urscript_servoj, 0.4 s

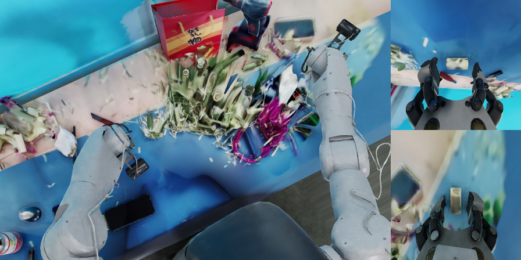R joints -43 -61 97 -35 -63 38 36, 490 -663 22, 24 -57 -78, -92 -40 1, 52. L joints -5 -83 51 -53 110 -31 27, 533 158 22, 18 3 -98, -21 98 -1, 74. Camera 210 28 1276, 20 -10 -97, -46 -89 0
servoj([-0.7487, -1.0618, 1.6941, -0.6090, -1.0954, 0.6662, 0.6285]) # right
rq_move(144) # right
servoj([-0.0851, -1.4555, 0.8920, -0.9219, 1.9206, -0.5399, 0.4635]) # left
rq_move(98) # left

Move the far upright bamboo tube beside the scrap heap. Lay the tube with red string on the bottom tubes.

servoj([-0.7386, -1.0695, 1.6945, -0.5895, -1.0948, 0.6663, 0.6180]) # right
rq_move(229) # right
servoj([-0.0798, -1.4570, 0.8925, -0.9180, 1.9212, -0.5382, 0.4578]) # left
rq_move(180) # left
